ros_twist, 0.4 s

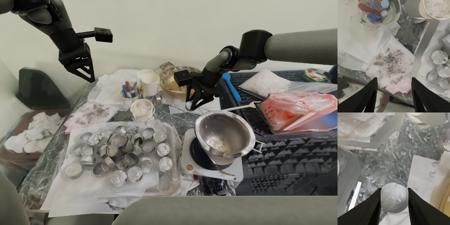R 476 -16 70, -9 42 -91, 93 35 7, 33. L 495 295 172, 9 -18 -98, -92 -39 -1, 43. Base. Camera 64 61 450, 70 0 -72, 0 -100 0

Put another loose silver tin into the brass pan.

right_twist: {linear: {x: -0.004, y: -0.004, z: 0.009}, angular: {x: 0.01, y: 0.01, z: 0.00}}
right_gripper: {position: 0.031}
left_twist: {linear: {x: 0.000, y: 0.000, z: 0.000}, angular: {x: 0.00, y: 0.00, z: 0.00}}
left_gripper: {position: 0.043}
cmd_vel: {linear: {x: 0.000, y: 0.000}, angular: {z: 0.000}}
